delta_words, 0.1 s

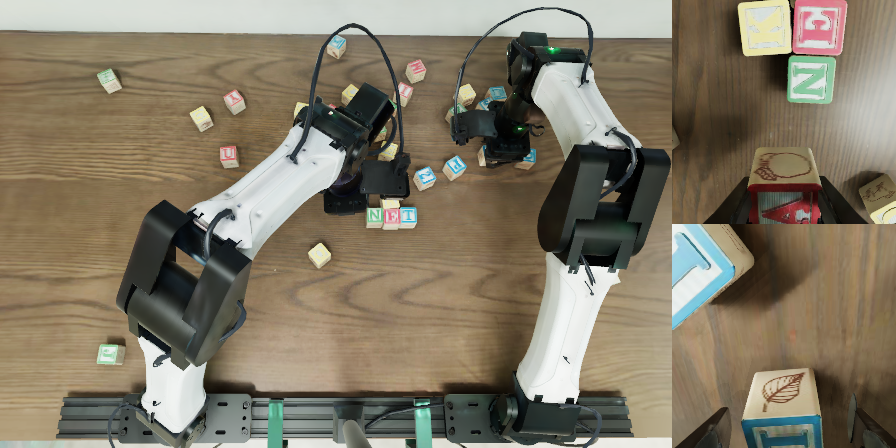R 313 758 410, 0 100 0, 5 0 100, 53. L 39 698 287, 16 98 8, 4 7 -100, 29. Camera 787, 2 95 32, 100 -2 0

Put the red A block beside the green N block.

R open 1 L right 4 down 13 near 12 tipnear 1 cw 2 close 10
